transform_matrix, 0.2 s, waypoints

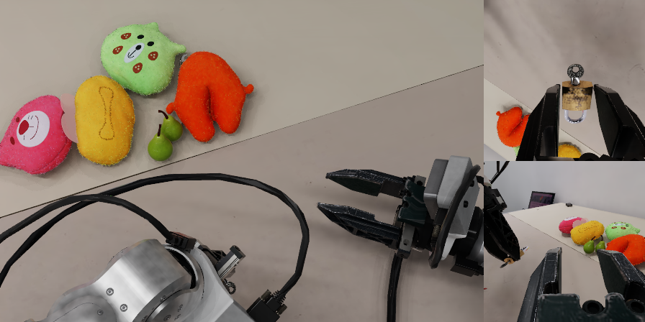R 289 -131 123, 65 76 -1, 76 -65 -1, 29. L 269 -4 76, 21 -36 -91, -30 86 -41, 24. Camera 76 47 682, 44 -18 -88, -38 -93 0
right matrix: 0.010 0.759 0.651 0.289 0.001 -0.651 0.759 -0.131 1.000 -0.007 -0.008 0.123; gripper: 0.029
left matrix: -0.931 -0.301 0.206 0.269 -0.358 0.860 -0.364 -0.004 -0.068 -0.413 -0.908 0.076; gripper: 0.024

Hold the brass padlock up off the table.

right matrix: 0.010 0.759 0.651 0.289 0.001 -0.651 0.759 -0.131 1.000 -0.007 -0.007 0.124; gripper: 0.028
left matrix: -0.862 -0.344 0.373 0.285 -0.491 0.752 -0.440 -0.006 -0.129 -0.562 -0.817 0.092; gripper: 0.000
